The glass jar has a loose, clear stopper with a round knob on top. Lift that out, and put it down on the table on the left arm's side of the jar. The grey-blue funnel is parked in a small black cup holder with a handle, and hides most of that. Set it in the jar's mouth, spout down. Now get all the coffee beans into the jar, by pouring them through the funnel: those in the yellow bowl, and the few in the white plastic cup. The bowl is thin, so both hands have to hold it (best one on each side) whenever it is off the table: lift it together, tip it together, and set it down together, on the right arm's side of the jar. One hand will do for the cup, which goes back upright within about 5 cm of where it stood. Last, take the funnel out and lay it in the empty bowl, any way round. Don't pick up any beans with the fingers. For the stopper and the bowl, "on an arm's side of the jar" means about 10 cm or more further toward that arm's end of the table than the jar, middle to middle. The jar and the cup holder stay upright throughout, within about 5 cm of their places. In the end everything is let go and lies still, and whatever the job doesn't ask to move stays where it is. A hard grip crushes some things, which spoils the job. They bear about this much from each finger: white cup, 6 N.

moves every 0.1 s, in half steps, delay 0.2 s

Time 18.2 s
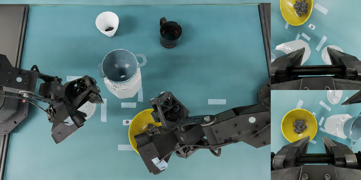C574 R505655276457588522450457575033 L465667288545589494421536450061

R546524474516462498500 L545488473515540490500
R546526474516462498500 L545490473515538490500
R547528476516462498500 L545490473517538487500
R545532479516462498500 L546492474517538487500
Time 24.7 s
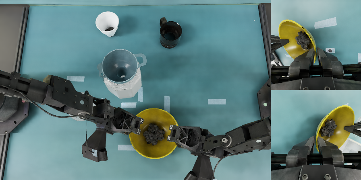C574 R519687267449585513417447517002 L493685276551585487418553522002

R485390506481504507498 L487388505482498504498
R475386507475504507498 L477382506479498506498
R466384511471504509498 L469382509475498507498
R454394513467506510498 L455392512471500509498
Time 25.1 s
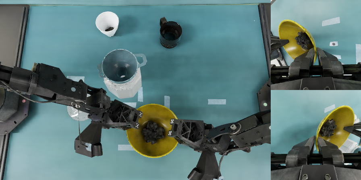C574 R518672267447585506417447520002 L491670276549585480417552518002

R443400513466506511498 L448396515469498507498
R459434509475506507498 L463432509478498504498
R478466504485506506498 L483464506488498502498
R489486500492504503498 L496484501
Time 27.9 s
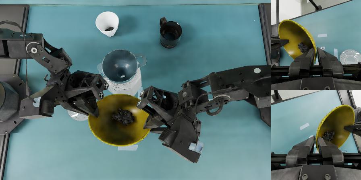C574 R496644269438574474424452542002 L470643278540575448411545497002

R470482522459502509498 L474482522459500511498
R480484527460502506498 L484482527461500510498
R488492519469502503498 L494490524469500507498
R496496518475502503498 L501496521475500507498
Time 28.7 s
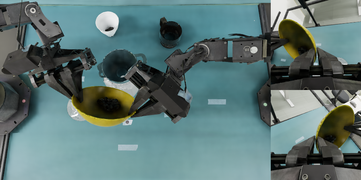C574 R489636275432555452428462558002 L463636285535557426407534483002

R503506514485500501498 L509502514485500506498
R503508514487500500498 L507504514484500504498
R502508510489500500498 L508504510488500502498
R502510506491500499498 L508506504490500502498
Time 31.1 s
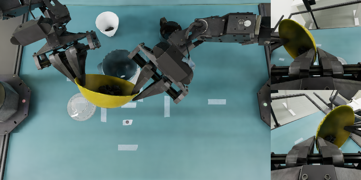C574 R490634285430545444429468563002 L464635295533547418406527478002

R501506521484500502498 L508504516482500503498
R502504512482498503498 L508500510480500503498
R501504508484498502498 L507500506480500503498
R500504506484500502498 L508500504482500503498
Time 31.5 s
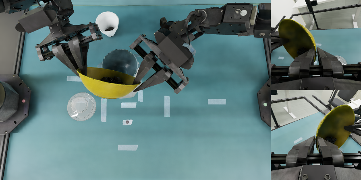C574 R490634291430540441429472565002 L464635300532542415406524476002

R499506503486500503498 L506502500482502504498
R501506502486500503498 L508502499482500504498
R501506502486500503498 L508502497484500504498
R500506500486500503498 L508502497484500504498
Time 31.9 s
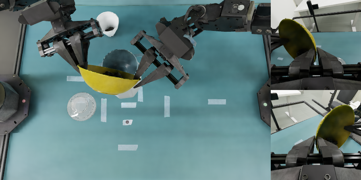C574 R491633292429535438430475567002 L465634302532537413406521474002

R501506502486500503498 L508502499484500504498
R501506504486500503498 L508500499484500504498
R501504502486500503498 L508500499484500504498
R501506502485500501498 L508500497484500504498
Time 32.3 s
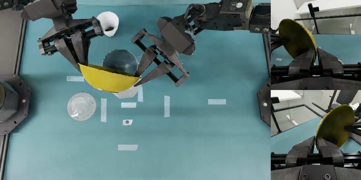C574 R491633293429531437430478568002 L465634303531533411405518473002

R500506500485500501498 L508500497484502502498
R500504500486500503498 L508500497484502502498
R500506500486500503498 L508500497482500504498
R500506500486500503498 L509500497484500504498
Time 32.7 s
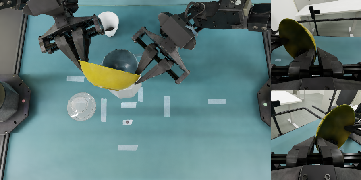C574 R491632294429527435430480569002 L465633304531529409405515472002

R500506500486500503498 L508500497484500504498
R500506500486500503498 L508500497484500504498
R501504502486502503498 L509500497484500504498
R503504501486500503498 L509500497484500502498
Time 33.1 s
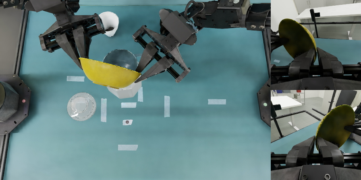C574 R491631295429523434430483569002 L465633305531525408405512472002

R501506502486500503498 L508502499484500502498
R499506503486500503498 L508500499484500504498
R501506502486502503498 L508500497484500504498
R500504500486502503498 L508500497484502504498
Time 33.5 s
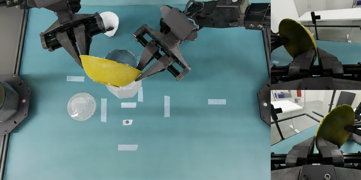C574 R492631296429519433430485570002 L465632305531521407405510471002

R501506502484500504498 L510500498484500502498
R501506504484500504498 L508502499482500503498
R501506502486500503498 L510502498484500502498
R500506500486502503498 L508500499484500502498
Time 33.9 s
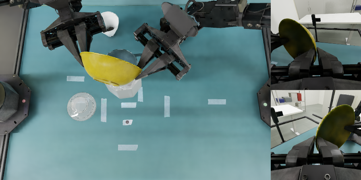C574 R492630297428514432430488571002 L466632306530516406405506470002

R501506502486502503498 L508500499484500504498
R501504502484500504498 L508500499484500504498
R501504504482500504498 L510500498482500503498
R502506506482500503498 L509500501480500503498
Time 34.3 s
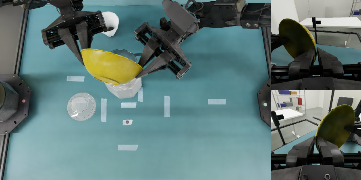C574 R492630297428510431431491572002 L466631307530511405405504470002

R502504506481502505498 L510500503478500504498
R502506506481502505498 L510498503478500504498
R501506504484502504498 L509500501482500504498
R501508502490502502498 L509502497488500502498
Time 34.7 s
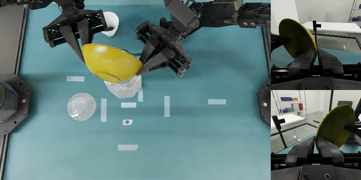C574 R492629299428502431431496572002 L466630309530504405405499470002

R499510498494502500498 L509504495492500501498
R499510498494502500498 L508504493494500500498
R499510498 L508504493494500500498
R499510498 L508504493494500500498
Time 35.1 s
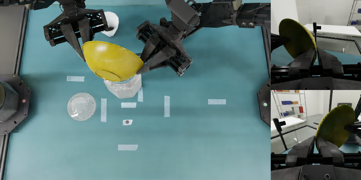C574 R493628300428499431431497572002 L466630309530501405405497470002

R499510496 L507504495494500500498
R499510496 L506504493494500500498
R499510496 L508504493494500500498
R499510496 L508504493494500500498
R499510498 L508504493494500500498
R499510498 L506506493494500500498
R499510496 L508504493494500500498
R497510503490502502498 L506504500487500500498
R496508508484502504498 L507502506482502503498
R498506511481502505498 L505502509478502504498
R498506511479502506498 L507500508478502504498
R499506509479502506498 L507500506478500504498
R501506508479502506498 L508502504478500504498
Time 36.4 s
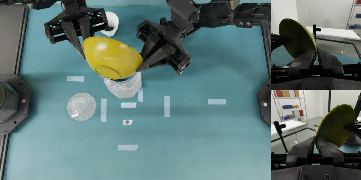C574 R492628302428494431431501573002 L466630311530496405405493471002

R500506506481500505498 L510502505478500504498
R503508508478500504498 L510504503478500504498
R503508508478502504498 L511502502478500504498
R502508506478502504498 L511502502478500504498
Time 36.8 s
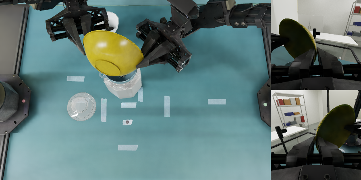C574 R493628304428485432431506572002 L466630313530487405405487472002

R501508502484502502498 L510504498484500502498
R500510500490502502498 L509504497489500500498
R499510498494502500498 L508506493493500498498
R499508496 L508506493493500498498
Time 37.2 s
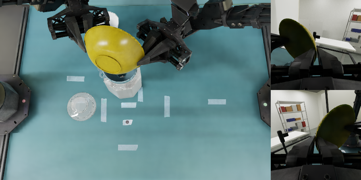C574 R493627306428478434431510571002 L467629315530481407405483473002

R499508496 L508504493494500500498
R499510496 L508506493
R499510496 L507504491
R499510496 L509504490
R499510496 L509504490
R500510496 L507504491
R500510496 L509504490
R499510496 L509504490
R499508496 L509504490
R499510496 L509504490
R499510496 L507506491
R496508484506502498498 L505504479505500496498
R494506472515502494498 L503502467515500494498
R492502456529502491498 L500498449528500490498
R492498443537500491498 L500494436538500486498
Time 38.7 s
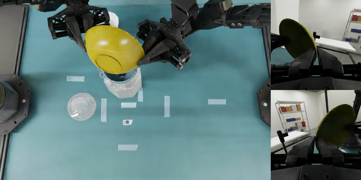C574 R493628306428480434431510572002 L467629315530482406405484472002

R494500438541500491498 L502494431541500485498
R496500437543498490498 L502496431542500487498
R499500441543498490498 L505498432542500487498
R502500442543498490498 L507498433542500487498
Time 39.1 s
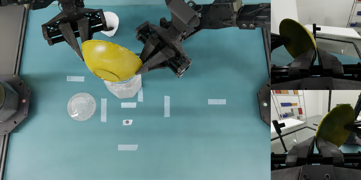C574 R492628298427500432432497573002 L466629308530503405405496470002

R505502445543498490498 L512500436540500487498
R510502445544496492498 L513502438540500487498
R513506448544496492498 L518506440540500487498
R518508451544494492498 L523508440542500487498
